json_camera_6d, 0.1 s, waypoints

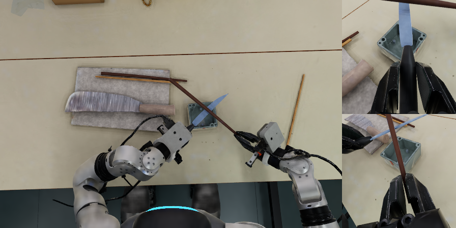R 180 57 755, -69 -43 58, 61 -78 14, 6. L 40 48 763, 59 -41 70, 65 75 -11, 20. Camera 850, 0 -18 -98
{"right": {"position": [0.180, 0.057, 0.755], "rotation": [-0.395, -0.453, -0.799, 0.605, -0.783, 0.145], "gripper": 0.006}, "left": {"position": [0.040, 0.048, 0.763], "rotation": [0.479, -0.526, -0.703, 0.654, 0.748, -0.114], "gripper": 0.020}}

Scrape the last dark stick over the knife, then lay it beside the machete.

{"right": {"position": [0.169, 0.049, 0.759], "rotation": [-0.394, -0.457, -0.797, 0.607, -0.781, 0.148], "gripper": 0.003}, "left": {"position": [0.039, 0.047, 0.762], "rotation": [0.475, -0.526, -0.706, 0.654, 0.747, -0.117], "gripper": 0.000}}
